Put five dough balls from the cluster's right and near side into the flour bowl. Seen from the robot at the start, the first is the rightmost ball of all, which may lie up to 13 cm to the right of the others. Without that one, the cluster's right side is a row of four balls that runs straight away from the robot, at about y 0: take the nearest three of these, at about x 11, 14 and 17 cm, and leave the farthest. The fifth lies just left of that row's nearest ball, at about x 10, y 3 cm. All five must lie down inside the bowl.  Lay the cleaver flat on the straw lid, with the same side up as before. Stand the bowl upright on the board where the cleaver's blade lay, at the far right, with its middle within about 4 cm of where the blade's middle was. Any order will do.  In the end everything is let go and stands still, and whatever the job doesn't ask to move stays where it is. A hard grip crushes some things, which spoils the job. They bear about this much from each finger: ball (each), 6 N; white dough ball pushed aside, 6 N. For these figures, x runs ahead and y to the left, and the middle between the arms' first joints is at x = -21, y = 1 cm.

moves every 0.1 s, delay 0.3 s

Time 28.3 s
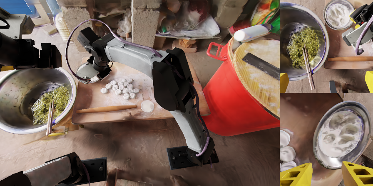C560 R455630349464590525431457558036 L433577313495590544599499514095

R508503497500500495500
R506502499501501496500
R504500501
R502500501
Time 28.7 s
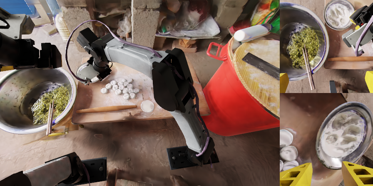C560 R456631348467591524429459557036 L433577313495590544599499514095

hold
hold
hold
R499498500
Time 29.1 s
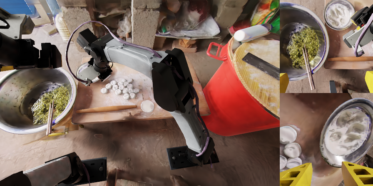C560 R457631348470592525428461557036 L433577313495590544599499514095

R497509503
R496519506
R496519506
R495524508
R495526509
